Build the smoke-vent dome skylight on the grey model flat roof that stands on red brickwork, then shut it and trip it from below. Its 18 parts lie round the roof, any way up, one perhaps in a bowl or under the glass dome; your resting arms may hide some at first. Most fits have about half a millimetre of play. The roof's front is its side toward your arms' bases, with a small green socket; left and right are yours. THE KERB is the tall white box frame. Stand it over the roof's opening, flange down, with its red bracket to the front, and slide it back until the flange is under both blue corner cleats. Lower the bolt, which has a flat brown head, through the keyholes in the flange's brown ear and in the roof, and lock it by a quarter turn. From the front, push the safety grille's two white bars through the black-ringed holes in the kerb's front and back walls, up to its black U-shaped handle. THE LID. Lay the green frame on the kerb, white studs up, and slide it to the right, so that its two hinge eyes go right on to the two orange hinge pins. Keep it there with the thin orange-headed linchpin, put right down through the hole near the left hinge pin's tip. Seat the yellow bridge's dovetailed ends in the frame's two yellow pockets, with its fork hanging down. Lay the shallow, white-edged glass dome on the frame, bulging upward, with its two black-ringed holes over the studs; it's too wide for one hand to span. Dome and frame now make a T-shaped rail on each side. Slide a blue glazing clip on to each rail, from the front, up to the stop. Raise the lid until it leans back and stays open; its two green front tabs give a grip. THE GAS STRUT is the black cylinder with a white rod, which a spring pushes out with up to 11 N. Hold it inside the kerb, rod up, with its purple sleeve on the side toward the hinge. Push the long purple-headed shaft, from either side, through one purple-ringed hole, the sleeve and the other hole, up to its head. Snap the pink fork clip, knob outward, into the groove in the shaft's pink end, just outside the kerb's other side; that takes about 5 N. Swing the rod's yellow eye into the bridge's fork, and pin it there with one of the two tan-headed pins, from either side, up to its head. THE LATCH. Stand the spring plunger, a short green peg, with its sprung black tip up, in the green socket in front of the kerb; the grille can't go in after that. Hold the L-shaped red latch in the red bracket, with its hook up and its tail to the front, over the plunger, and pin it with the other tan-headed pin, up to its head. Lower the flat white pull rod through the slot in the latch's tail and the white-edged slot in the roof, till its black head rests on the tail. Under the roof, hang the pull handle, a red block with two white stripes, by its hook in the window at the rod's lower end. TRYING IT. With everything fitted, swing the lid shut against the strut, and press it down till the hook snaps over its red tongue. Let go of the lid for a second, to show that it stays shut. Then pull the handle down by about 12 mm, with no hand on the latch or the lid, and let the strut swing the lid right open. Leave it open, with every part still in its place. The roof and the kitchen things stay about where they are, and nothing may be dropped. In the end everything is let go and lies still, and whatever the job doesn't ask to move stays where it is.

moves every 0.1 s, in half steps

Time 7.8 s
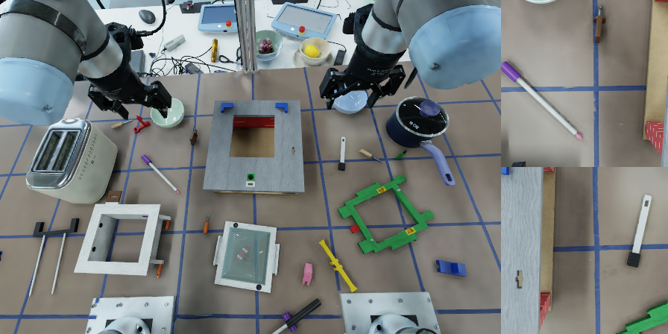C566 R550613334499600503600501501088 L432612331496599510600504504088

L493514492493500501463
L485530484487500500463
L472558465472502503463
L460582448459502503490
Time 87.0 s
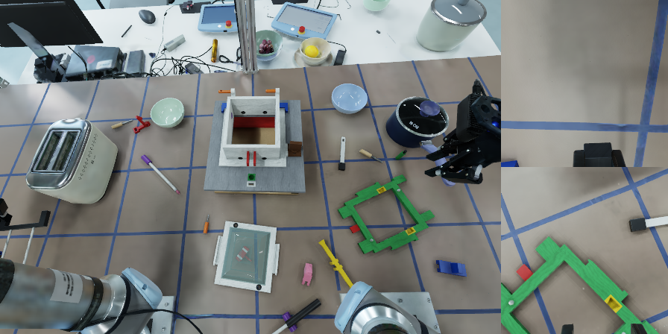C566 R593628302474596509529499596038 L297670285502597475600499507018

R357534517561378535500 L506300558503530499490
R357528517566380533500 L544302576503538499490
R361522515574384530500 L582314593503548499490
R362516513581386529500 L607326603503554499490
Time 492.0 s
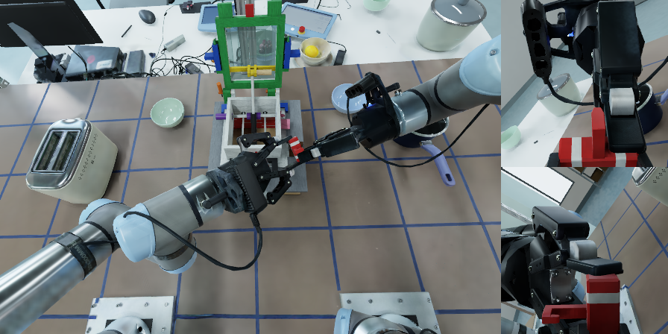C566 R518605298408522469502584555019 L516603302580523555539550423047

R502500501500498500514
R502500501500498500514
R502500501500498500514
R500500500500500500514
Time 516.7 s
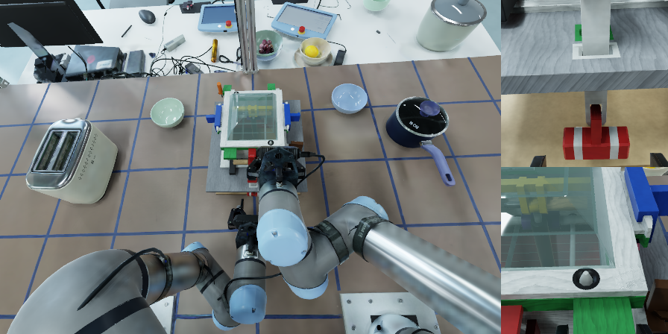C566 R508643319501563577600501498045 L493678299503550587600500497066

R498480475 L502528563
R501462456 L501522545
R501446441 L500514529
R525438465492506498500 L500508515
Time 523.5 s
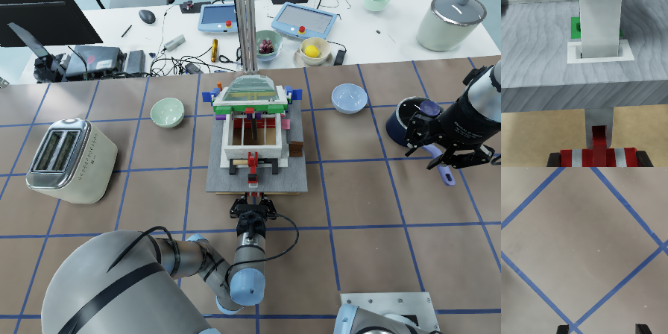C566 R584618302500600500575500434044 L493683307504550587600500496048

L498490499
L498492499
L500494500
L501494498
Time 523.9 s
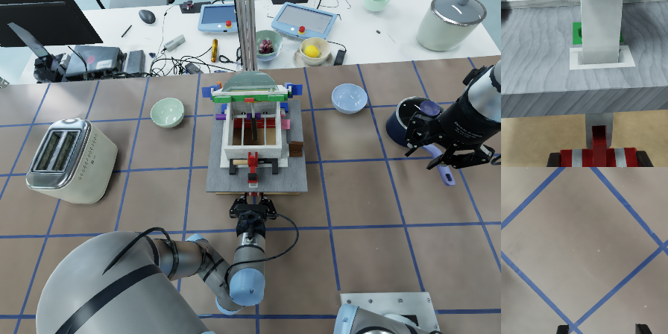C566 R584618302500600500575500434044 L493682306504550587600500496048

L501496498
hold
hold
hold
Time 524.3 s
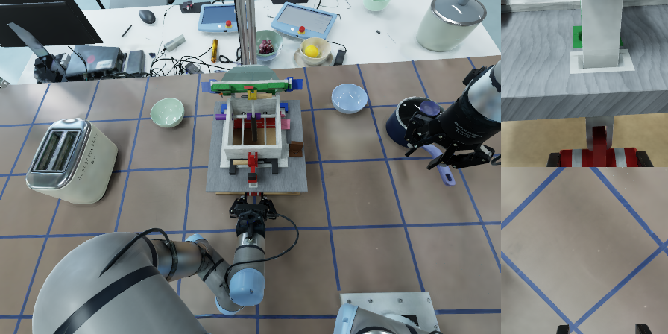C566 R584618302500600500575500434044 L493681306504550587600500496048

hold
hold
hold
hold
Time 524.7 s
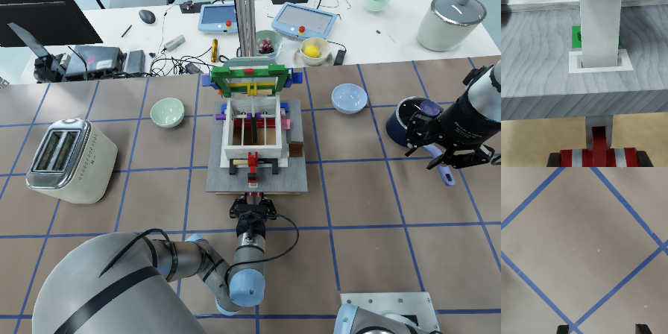C566 R584618302500600500575500434044 L493681306504550587600500496048

hold
hold
hold
hold
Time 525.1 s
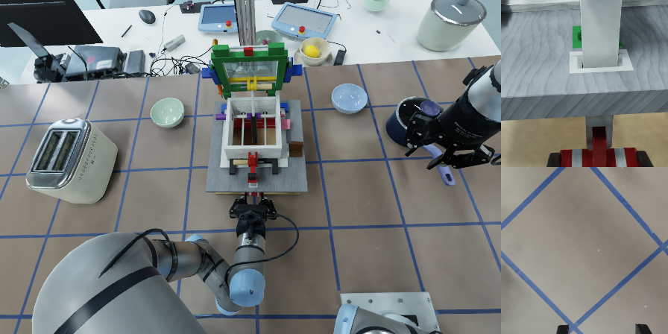C566 R584618302500600500575500434044 L493681306504549587600500496048

hold
hold
hold
hold
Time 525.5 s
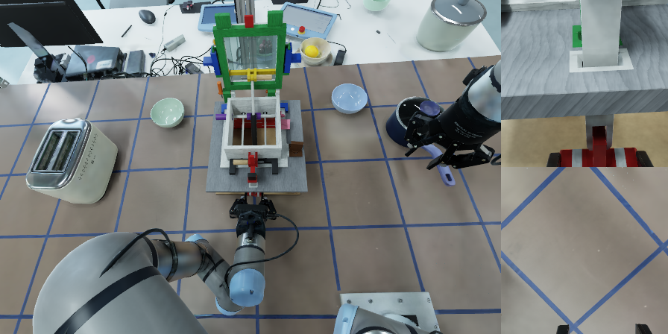C566 R584618302500600500575500434044 L493681306504549587600500496048

hold
hold
hold
hold
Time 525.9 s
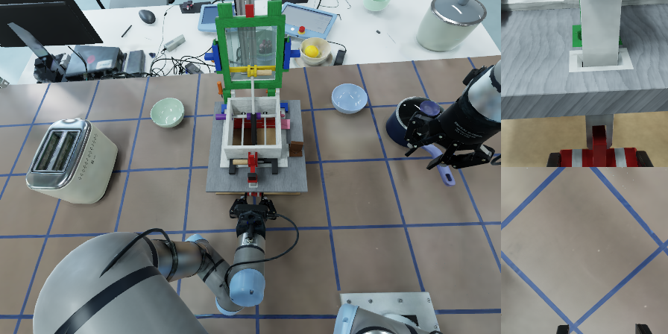C566 R584618302500600500575500434044 L493681306504549587600500496048

hold
L500500500500500500519
L500500500500500500519
L500500500500500500519
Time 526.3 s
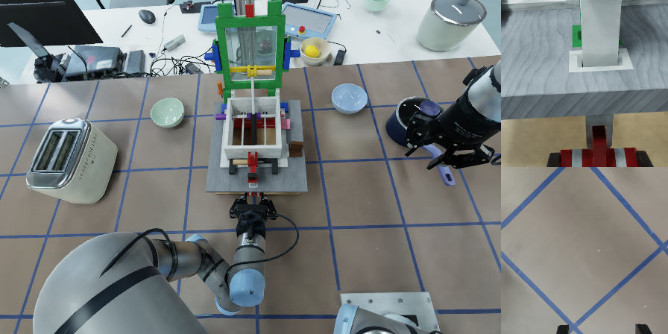C566 R584618302500600500575500434044 L493681306504549587600500496051

L500500500500500500519
L500492487500500500513
L498484475
L498472453
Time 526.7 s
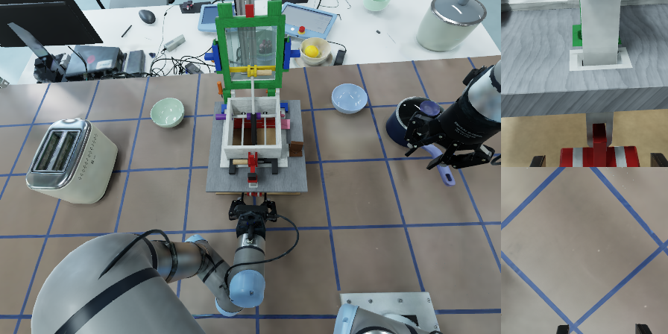C566 R584618302500600500575500434044 L493681305504550587600500496067

L497462435
L498442433
L499424436
L498408446
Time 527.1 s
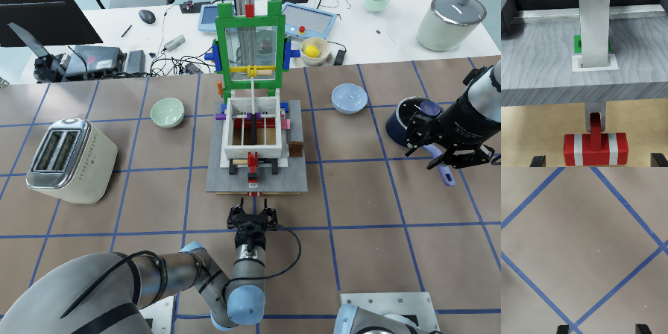C566 R584618302500600500575500434044 L493675298504550587600500496067

L496396456
L495398467
L497404474
L498420481
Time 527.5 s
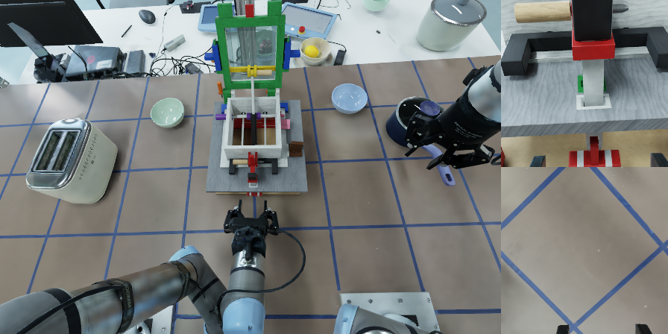C566 R584618302500600500575500434044 L493663294504549587600500496067

L498434486
L498456490
L498472495
L499484497
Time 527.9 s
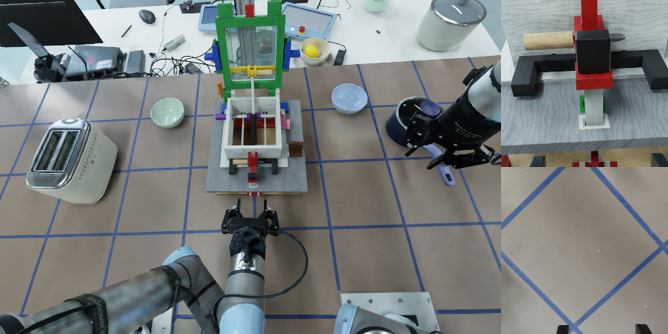C566 R584618302500600500575500434044 L492657292504550587600500496067

L499490497
L501494498
hold
hold
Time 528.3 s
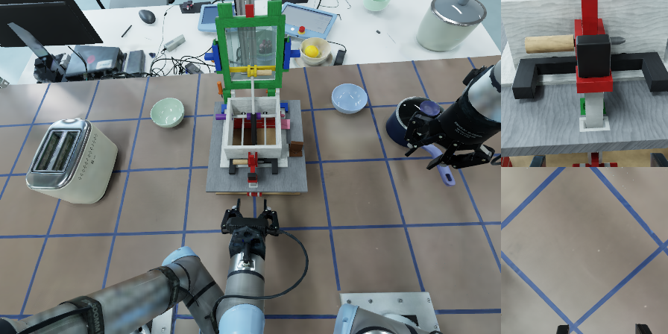C566 R584618302500600500575500434044 L492656292504550587600500496067

hold
hold
hold
hold
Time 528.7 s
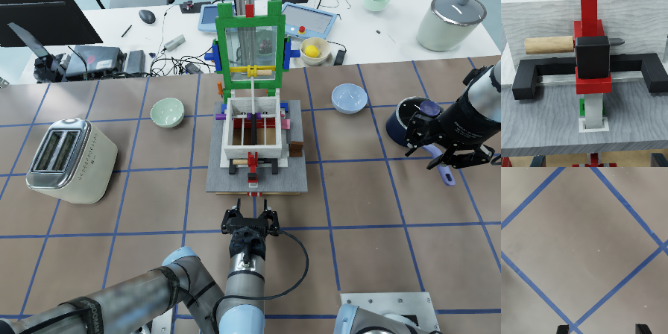C566 R584618302500600500575500434044 L492656292504549587600500496067

hold
hold
hold
hold
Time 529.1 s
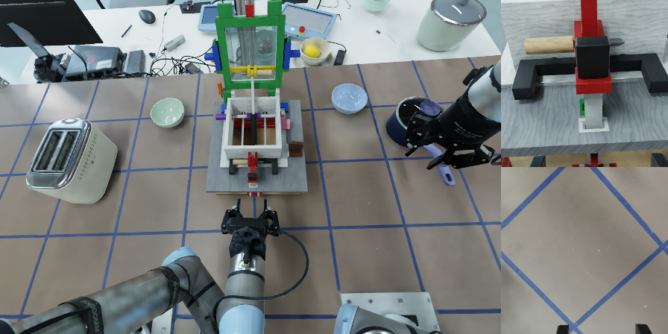C566 R584618302500600500575500434044 L492656292504549587600500496067

hold
hold
hold
hold
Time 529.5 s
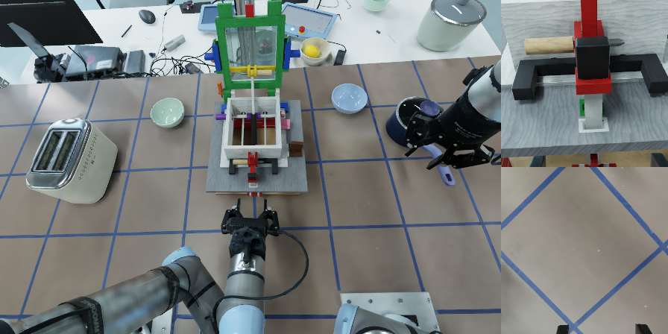C566 R584618302500600500575500434044 L492656292504549587600500496067

done
